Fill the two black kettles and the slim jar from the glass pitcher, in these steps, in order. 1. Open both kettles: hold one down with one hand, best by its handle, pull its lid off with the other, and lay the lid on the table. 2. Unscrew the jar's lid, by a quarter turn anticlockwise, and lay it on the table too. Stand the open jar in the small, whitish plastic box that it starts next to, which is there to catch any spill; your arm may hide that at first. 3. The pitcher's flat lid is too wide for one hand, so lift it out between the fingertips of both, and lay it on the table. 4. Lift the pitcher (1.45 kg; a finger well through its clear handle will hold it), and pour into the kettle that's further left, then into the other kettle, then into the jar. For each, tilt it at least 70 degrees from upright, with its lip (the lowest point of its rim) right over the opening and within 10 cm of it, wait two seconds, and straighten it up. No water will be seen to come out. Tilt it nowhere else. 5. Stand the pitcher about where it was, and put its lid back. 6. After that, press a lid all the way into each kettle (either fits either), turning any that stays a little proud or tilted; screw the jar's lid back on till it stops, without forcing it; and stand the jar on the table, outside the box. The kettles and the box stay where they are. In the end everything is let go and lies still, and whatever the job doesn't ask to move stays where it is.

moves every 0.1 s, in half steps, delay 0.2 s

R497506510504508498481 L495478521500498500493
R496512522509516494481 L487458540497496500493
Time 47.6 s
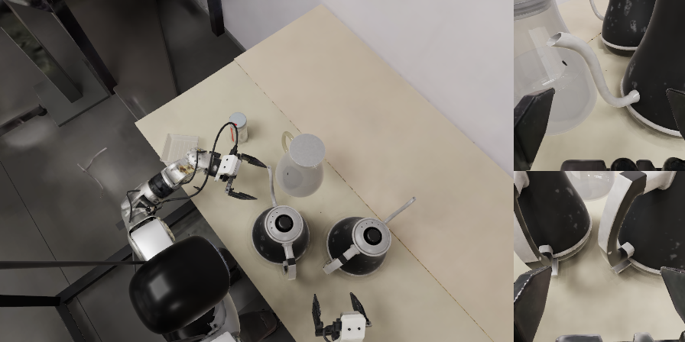C570 R539714254491541591599510505082e503704190 L498719324594523475472509404082e419714307

R493514530513520492489 L482442559494494501500
R496508522510514493500 L485452544494496498500
R494506518510514493486 L498446536496496499489
R494506518510516493487 L509434532496496499489
R493506520513520492493 L514418535496496499494
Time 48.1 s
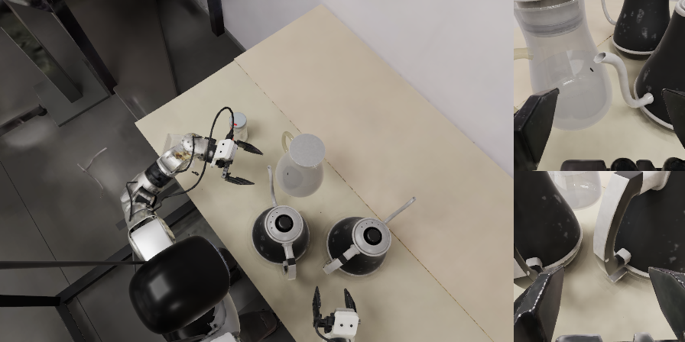C570 R539716257503534594600508494060e499709191 L496711332594525477474508404074e420710312

R494502515510512493500 L507446525493496500500
R495502514510512493495 L522456504494498501489
R495502514512516494495 L541456485497500500489
R493502517515520494500 L556448474499502502494
R492500514509512494500 L538468479
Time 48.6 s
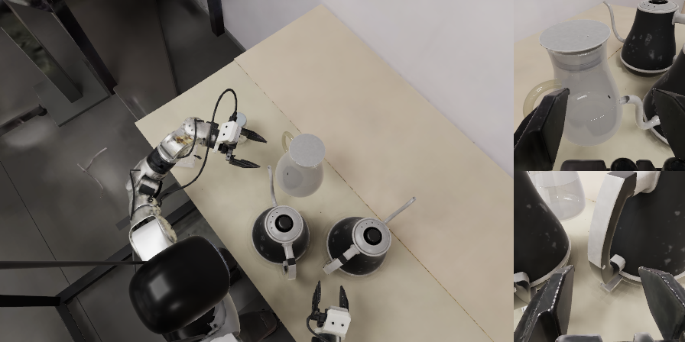C570 R538718259518526595598505480047e493714192 L500698336595524478475507403058e425704319

R492498514510512493500 L540482473496500505491
R492500514512514494500 L549486464498500506491
R491502516515518494500 L561480451498502506495
R489500514510512493500 L545492463498500506500
R489498514510512493500 L545500463497500508494
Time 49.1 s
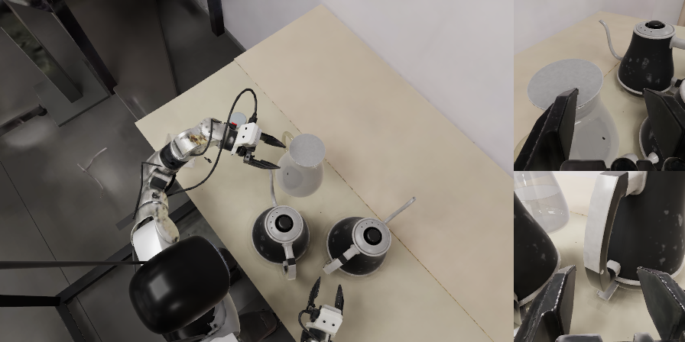C570 R538719261533517593594504466046e485718195 L512691329594524477474507404047e434700323

R490498517513514492500 L551500458500500507494
R489498519516516492500 L561496448500502507500
R488498516512510494500 L545500463501500506500
R489500512505504496500 L545504463500500507500
R491498508 L551506458500498507500
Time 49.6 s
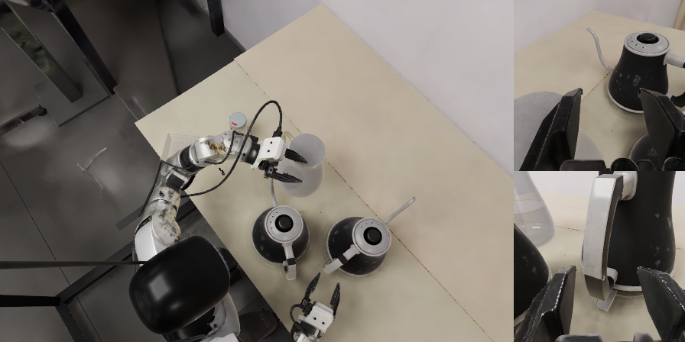C570 R538720263546507589589504454046e478721199 L523689320593528475473505404041e447699324

R491498508 L561506448500500507500
R491496508 L543508465500500507500
R490498507 L544510468501498508500
R492496507 L551512461501496508500
R494496505 L561512451503498510500
